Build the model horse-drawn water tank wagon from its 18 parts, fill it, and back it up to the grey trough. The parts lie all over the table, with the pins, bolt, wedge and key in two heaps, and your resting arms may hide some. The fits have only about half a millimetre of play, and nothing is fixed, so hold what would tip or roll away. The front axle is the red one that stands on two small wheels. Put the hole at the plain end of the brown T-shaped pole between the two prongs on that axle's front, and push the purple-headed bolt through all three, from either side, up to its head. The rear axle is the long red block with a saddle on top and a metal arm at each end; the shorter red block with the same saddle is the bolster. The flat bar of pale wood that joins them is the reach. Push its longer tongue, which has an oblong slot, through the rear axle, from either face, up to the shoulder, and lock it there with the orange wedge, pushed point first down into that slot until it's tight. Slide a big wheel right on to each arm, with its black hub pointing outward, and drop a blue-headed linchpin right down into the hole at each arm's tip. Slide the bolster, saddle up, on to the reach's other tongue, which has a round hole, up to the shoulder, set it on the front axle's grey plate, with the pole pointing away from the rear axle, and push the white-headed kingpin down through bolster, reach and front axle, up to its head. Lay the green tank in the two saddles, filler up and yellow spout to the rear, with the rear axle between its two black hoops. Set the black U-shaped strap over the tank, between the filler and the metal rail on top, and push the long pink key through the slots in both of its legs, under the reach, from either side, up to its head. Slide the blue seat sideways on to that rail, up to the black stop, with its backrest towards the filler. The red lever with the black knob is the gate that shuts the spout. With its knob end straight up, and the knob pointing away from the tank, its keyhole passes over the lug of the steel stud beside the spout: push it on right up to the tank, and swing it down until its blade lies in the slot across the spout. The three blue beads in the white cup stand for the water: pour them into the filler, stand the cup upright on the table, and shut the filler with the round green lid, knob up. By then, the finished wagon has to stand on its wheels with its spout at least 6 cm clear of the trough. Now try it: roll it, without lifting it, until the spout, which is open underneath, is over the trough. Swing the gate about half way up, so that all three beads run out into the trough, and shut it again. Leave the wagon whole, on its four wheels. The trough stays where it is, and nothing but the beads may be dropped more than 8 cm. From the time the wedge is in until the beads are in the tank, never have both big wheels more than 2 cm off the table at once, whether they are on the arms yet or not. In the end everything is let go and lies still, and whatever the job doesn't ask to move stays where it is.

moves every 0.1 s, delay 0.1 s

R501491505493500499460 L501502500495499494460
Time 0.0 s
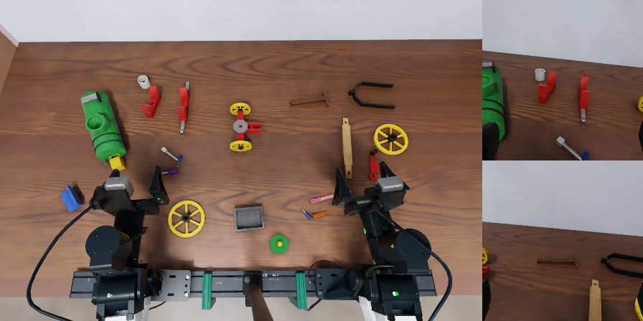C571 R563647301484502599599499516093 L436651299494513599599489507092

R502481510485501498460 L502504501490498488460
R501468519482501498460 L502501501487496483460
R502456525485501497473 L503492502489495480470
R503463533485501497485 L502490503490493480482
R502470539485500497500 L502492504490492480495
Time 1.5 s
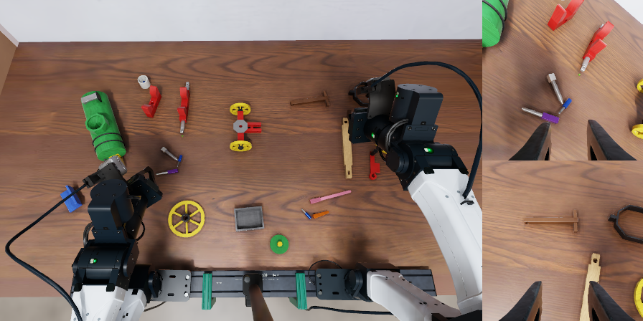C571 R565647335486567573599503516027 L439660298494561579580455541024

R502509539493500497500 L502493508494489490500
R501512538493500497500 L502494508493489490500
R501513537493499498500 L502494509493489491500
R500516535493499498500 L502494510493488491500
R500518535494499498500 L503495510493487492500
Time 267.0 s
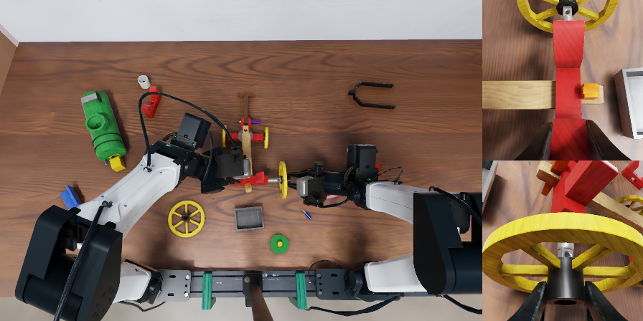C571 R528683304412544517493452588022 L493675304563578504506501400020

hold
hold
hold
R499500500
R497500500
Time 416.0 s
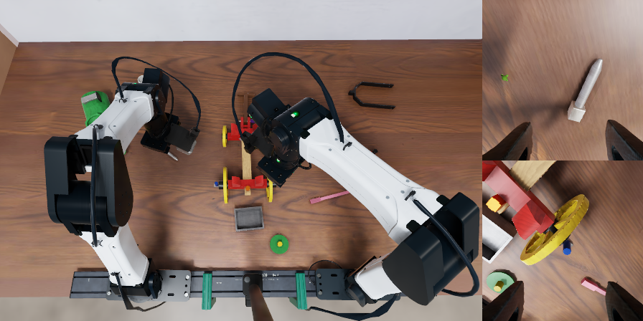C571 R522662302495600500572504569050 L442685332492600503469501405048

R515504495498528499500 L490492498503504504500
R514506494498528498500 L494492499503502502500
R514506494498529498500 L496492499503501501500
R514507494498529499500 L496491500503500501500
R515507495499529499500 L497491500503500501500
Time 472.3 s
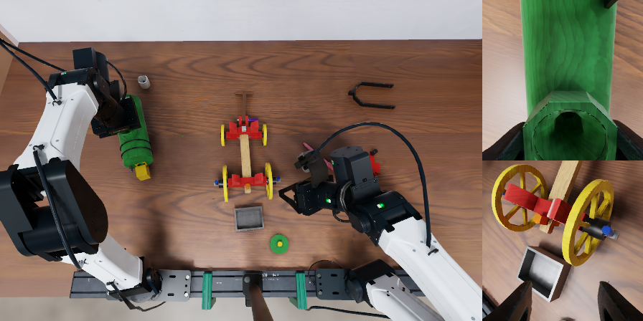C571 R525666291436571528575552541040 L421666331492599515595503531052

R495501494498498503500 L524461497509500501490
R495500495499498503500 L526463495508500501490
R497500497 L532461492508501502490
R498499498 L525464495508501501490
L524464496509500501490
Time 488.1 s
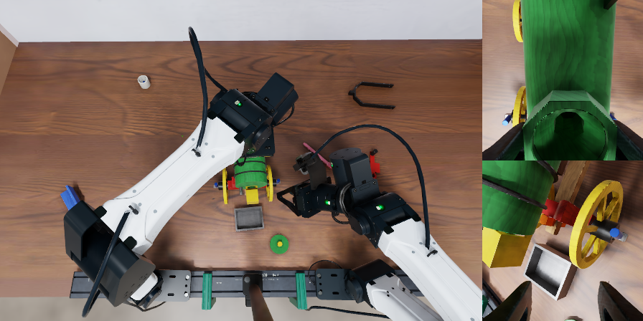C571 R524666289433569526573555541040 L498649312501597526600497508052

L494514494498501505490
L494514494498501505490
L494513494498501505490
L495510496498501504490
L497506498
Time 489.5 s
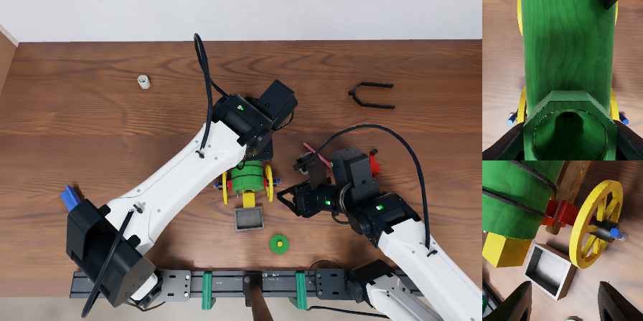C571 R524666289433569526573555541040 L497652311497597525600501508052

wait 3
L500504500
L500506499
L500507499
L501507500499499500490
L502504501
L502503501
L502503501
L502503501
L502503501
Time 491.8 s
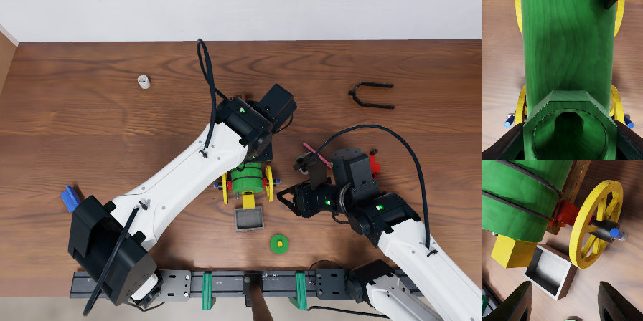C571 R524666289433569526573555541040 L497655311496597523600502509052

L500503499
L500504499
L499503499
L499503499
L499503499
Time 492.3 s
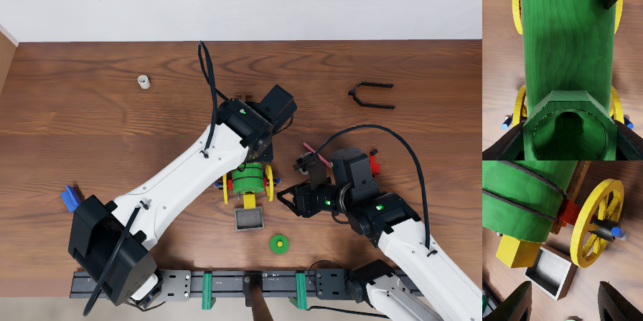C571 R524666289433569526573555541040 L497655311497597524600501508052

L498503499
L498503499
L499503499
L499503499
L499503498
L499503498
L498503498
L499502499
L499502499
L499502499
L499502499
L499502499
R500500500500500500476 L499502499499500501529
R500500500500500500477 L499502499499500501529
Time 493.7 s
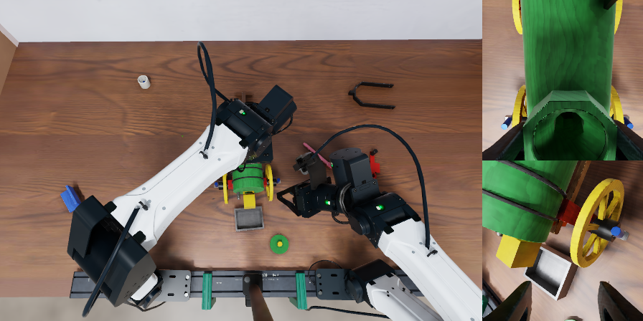C571 R524666289433569526573555541028 L497656311497597524600501508061

R500500500500500500489 L500501500500500500519
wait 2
L501498501
L501498501
L501498501
L501498501
L501498501
L502493501
L502488501
R505497514503499495500 L502482501
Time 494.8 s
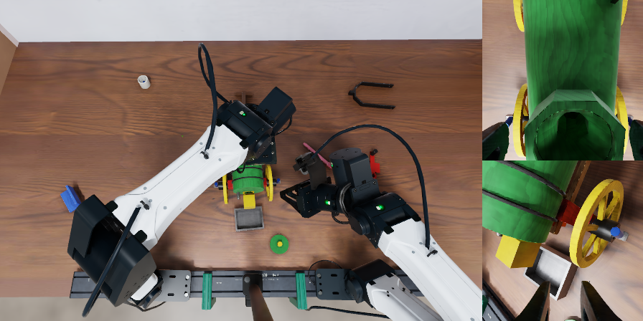C571 R524666289433569526573555541018 L497656310496597523600502508080

R509493528507498491500 L503477501
R511489536510497489500 L503479501
R514486542513496487500 L503481500
R517488544513495485500 L503482499
R517490542512495485500 L503483499
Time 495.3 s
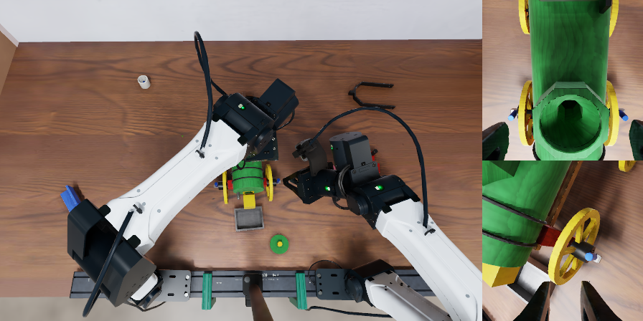C571 R527664300440575529577543548018 L497650310496597523600502508080

R520491542511494484500 L503487501
R522492543510493483500 L502492501
R521493541510493484500 L501495501
R523495541510492483500 L501496500
R526496541509492482500 L501495500
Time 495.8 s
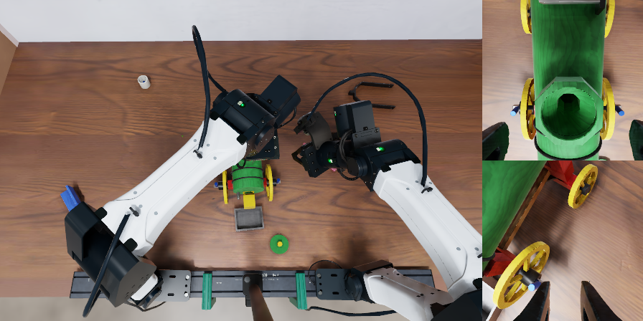C571 R533661315452581533579523557018 L497648310497597524600501508080

R526496540508492483500 L501496500
R528498539507492483500 L501496501
R529499540506491482500 L501498501
R529500538505491483500
R531502537504491482500
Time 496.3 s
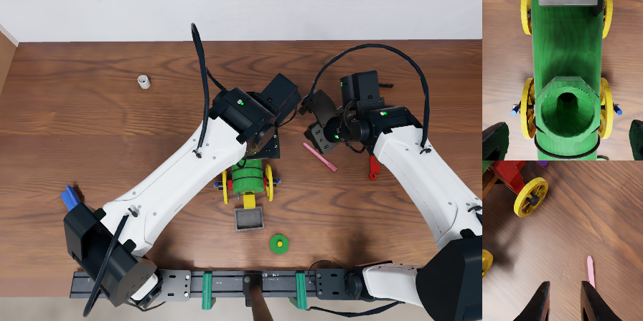C571 R542661329464586535576506565018 L497646310497597524600501508080

R533503536504490482500
R532504535503491483500
R535506533502490483500
R537507533501490482500
R536508531501490483500
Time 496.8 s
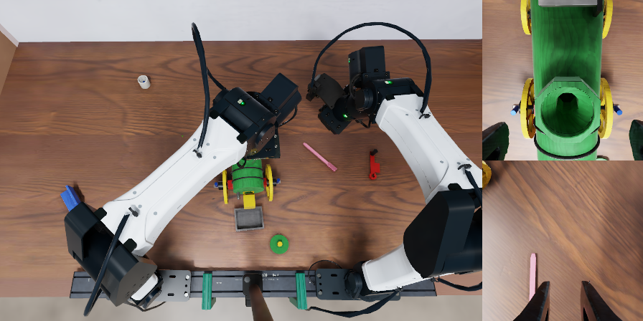C571 R554663343478591534567488573018 L497647310497597524600501508080

R537509529500489483500
R539511528498489482500
R539511527498489483500
R541513525497489483500
R542514523496488483500
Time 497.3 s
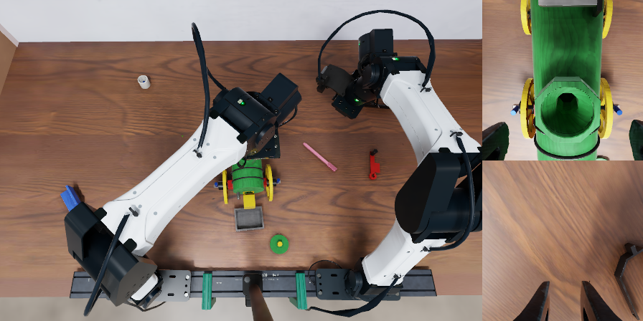C571 R567666354492595531554478581018 L497647310497597524600501508080

R541514522496489484500
R542516520495489484500
R544517518494488484500
R542517516494489485500
R544519513492488485500
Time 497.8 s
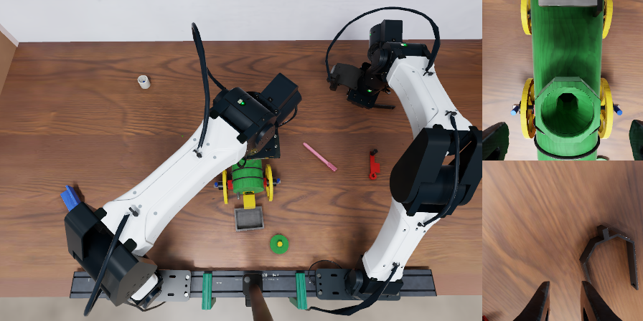C571 R581671362504596526539474588018 L497647310497597524600501508080

R544519512491488485500
R543519511492488486500
R539519508492489488500
R534517504492490489500
R529514503493492491500
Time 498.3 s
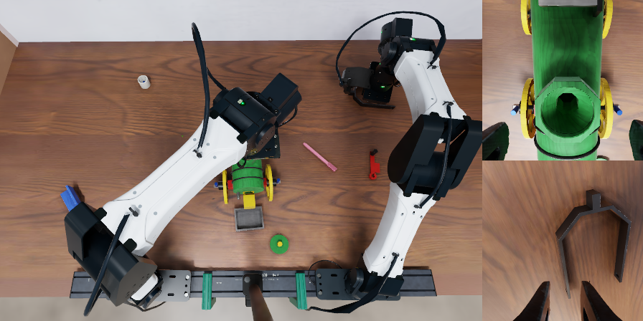C571 R593677367514597520525477594018 L497647310497597524600501508080

R526513502493493492500
R523511502494495493500
R520511501495496495500
R517511500495497495500
R516510499495497496500
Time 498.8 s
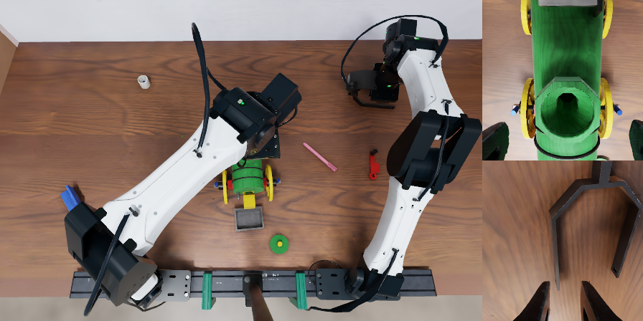C571 R600679368520597516515480597018 L497647310497597524600501508080

R516511499496497496500
R517511499496497496500
R516511498495498496500
R513511498496499497500
R510509499497500498500
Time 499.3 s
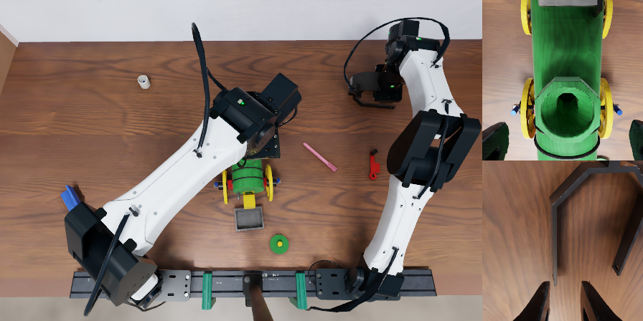C571 R602681368522596515512482598018 L497647310497597524600501508080

R509507498497500498500
R508507498497500499500
R509507499
R507507498
R504504499
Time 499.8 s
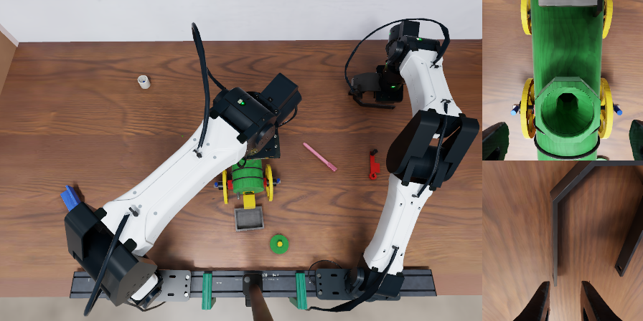C571 R604683368523596513512484598018 L497647310497597524600501508080

hold
hold
hold
hold
hold
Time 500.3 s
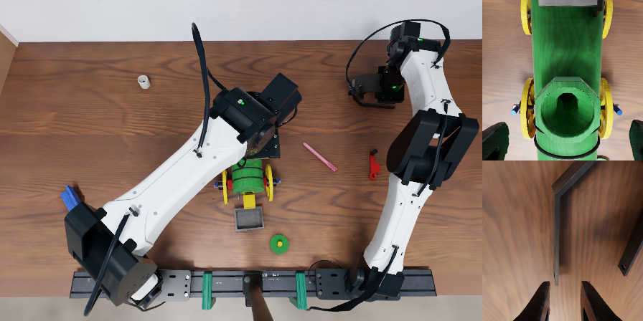C571 R605683368524596512511485598018 L497647310497597524600501508080

R500509500
R502517500500500499500
R501517498
R501518494
R500517494
R500514495
R500511495
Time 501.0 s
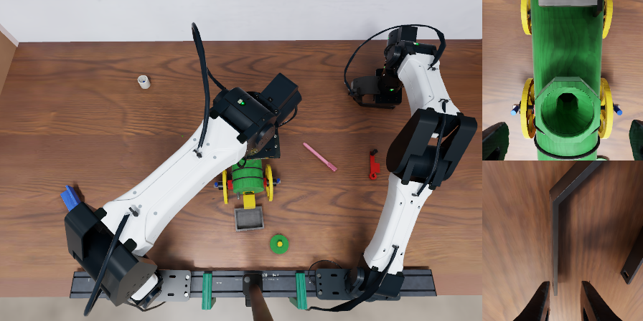C571 R605686369524596513511484598018 L497647310497597524600501508080

R500508496
R500508496
R500508496
R500508496
R500506496
R500504498
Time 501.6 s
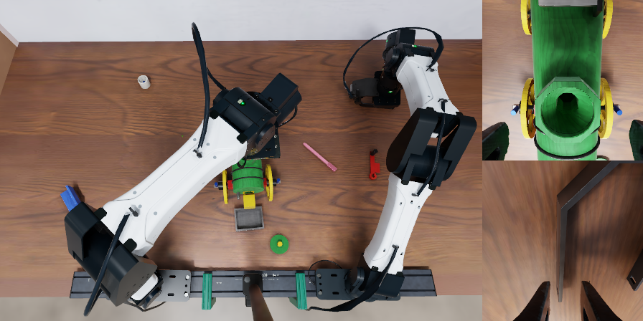C571 R605688368524596512511485598018 L497647310497597524600501508080

R501504499
R501504500
R501508500
R502510500
R502509499
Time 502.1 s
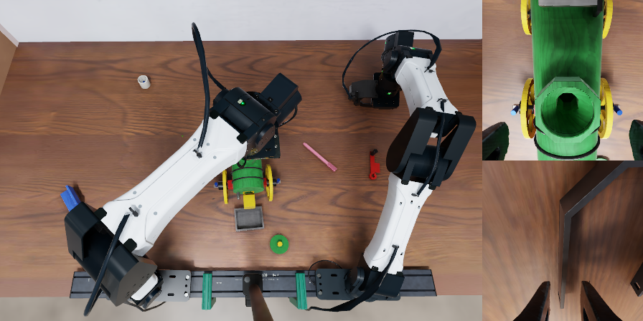C571 R605690368524596513511484598018 L497647310497597524600501508080

R502509498
R502509500
R501508500
R501509499
R501508499
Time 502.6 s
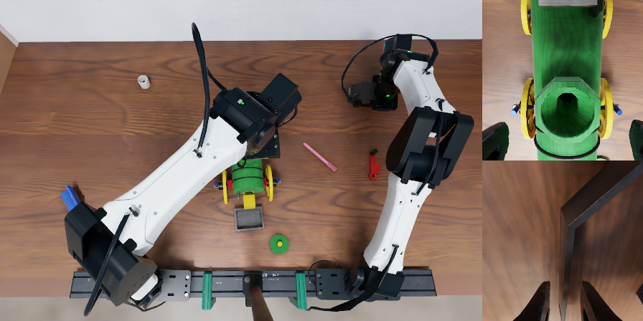C571 R606693368524596512511485598018 L497647310497597524600501508080

R501507500
R501506499
R501504499
R501503499
R501502499
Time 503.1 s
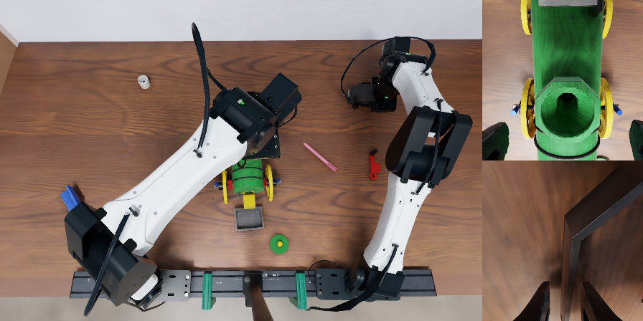C571 R606694368524596512511485598018 L497647310497597524600501508080

R500502499
hold
hold
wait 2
R500500500500500500483 L505496503499507497460
R500500500500500500483 L510493506498514495460
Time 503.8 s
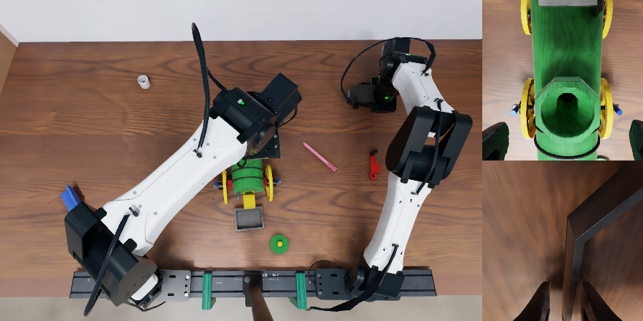C571 R606695368524596512511485598004 L498646310497597524600501508060

L515491508497521492471
L516493507497525491489
L515494508497526490495
L518493508498527489500
R500492500 L519492509500527488500
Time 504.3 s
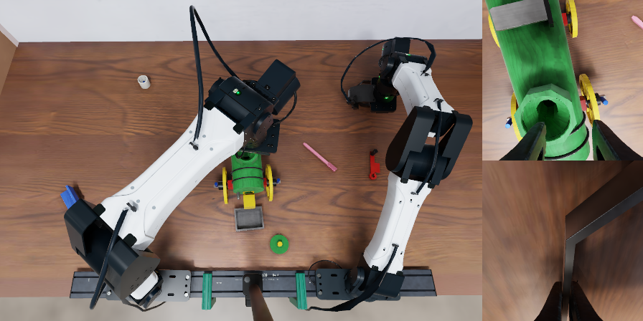C571 R606695368524596512511485598003 L502644313510597521598494483031

R499484499 L519491508501527488500
R492479499501499502498 L518491508503527488500
R486474500503498505498 L518491509504527488500
R473469497504497509498 L516491509505527488500
R462464493505496514498 L516490509506527487500
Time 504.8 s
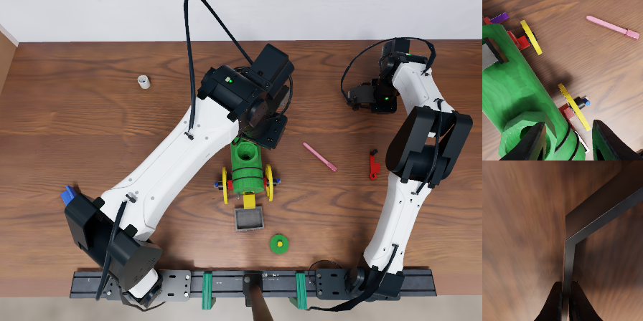C571 R605695365523597509511488599003 L509641318529594517585483450031

R466465496506497513498 L511492506504520490500
R460462498507496514498 L511492505504518490500
R456462494507496516498 L511491506505518490500
R457463492506497515498 L510491507505517490500
R454461491507497516498 L509491508506517490500
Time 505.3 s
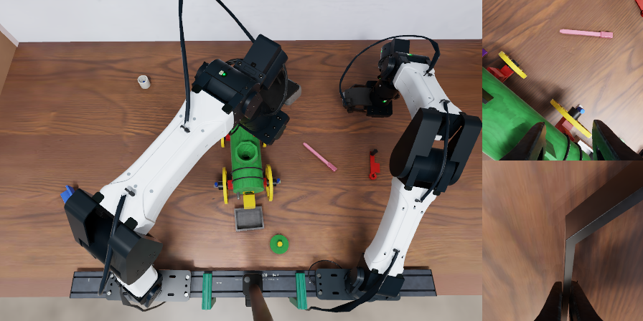C571 R595691361509599509509490599003 L513640320540590515571479433031

R452461489507497517498 L510491508507518489500
R455463488506497517498 L509491507507516490500
R454462487506497518498 L508491506507516490500
R453462484506497519498 L508492506507517490500
R453462483505497518498 L507493506507516490500
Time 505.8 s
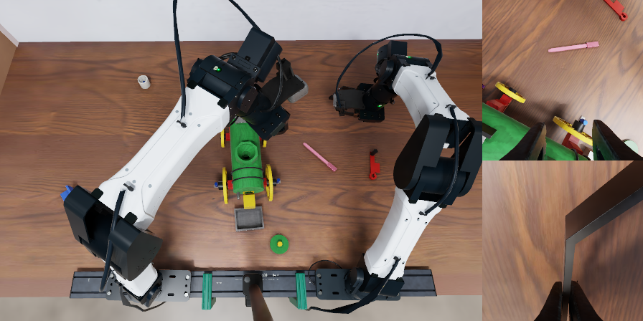C571 R581685353489599510507491599003 L516637324552584514553481418031

R452461482505497519498 L507493506508516490500
R452462480505497519498 L507492506509517490500
R453463478504497519498 L506494504508516490500
R453463477504497520498 L505496504508516490500
R454462475504498520498 L504497504508516490500
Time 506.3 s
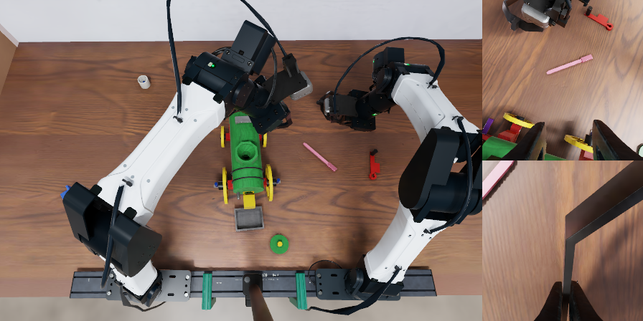C571 R567679344471595509505492600003 L519634327562577514536488407031

R455463474504498520498 L503500502507516491500
R455463473503498520498 L502502501507515492500
R456464471503497521498 L502504501507515492500
R457465471502497520498 L501504501506514492500
R467469481503498516498 L500505500503511494500
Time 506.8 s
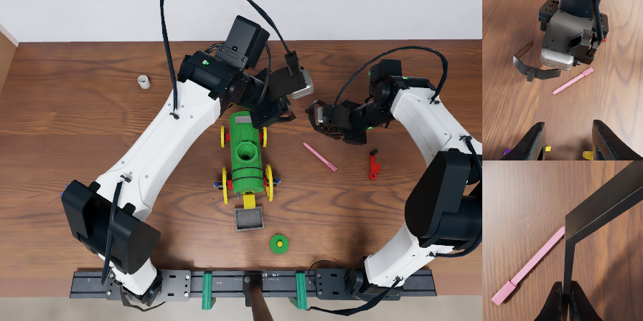C571 R554673331452588506504495600003 L522632330570570512519498402031

R470470484503498515498 L499506499502508495500
R473472483502499514498 L499505499501506495500
R474473482502498513498 L498505499500505495500
R475472484503498512498 L498504499500504496500
R478474486503499511498 L498504499499504496500
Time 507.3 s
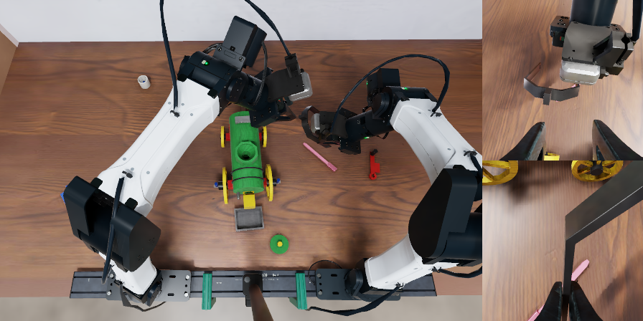C571 R548669325443582505503496600003 L522632330573568511513502401031

R480476488503499510498 L497503499499503496500
R482477490502499509498 L497504499499503497500
R483478492503499509498 L497504499498502497500
R483478491503499508498 L498503498498502498500
R483478490503499508498 L499501498
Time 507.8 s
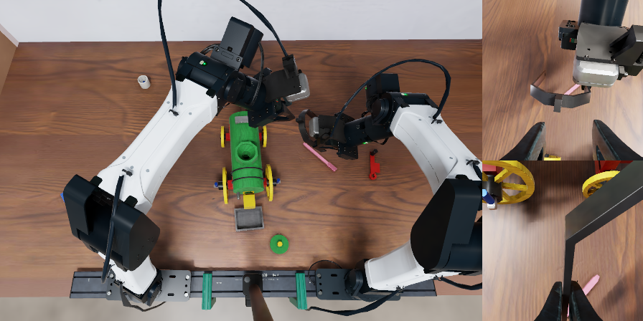C571 R545667321438578504503498600003 L522633330575566509510502401031

R484478492503499508498
R486479494503499507498
R488481496503499506498
R489482497503499506498
R489482497503499505498
